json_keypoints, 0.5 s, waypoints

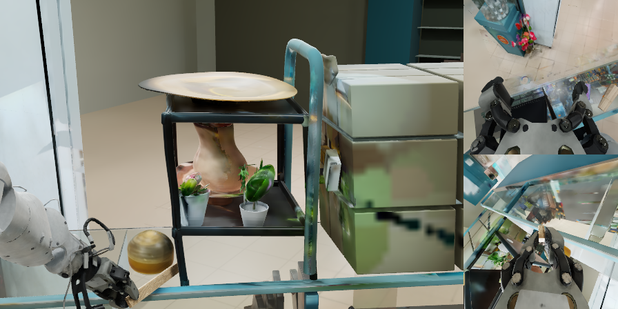R 160 -635 33, 27 -65 -71, 43 74 -52, 12. L 555 329 422, 78 -24 -57, -30 -95 -1, 120. Camera -890 -759 622, 96 -7 -27, -8 -100 -1
{"right": {"points": [127.5, -556.5, 118.2, 153.5, -646.5, 41.6, 167.0, -623.1, 25.2]}, "left": {"points": [461.6, 358.1, 491.2, 534.3, 262.1, 421.9, 576.5, 395.8, 422.7]}}

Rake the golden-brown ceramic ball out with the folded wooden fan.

{"right": {"points": [174.2, -541.8, 122.2, 207.9, -620.8, 37.8, 217.1, -605.2, 29.2]}}
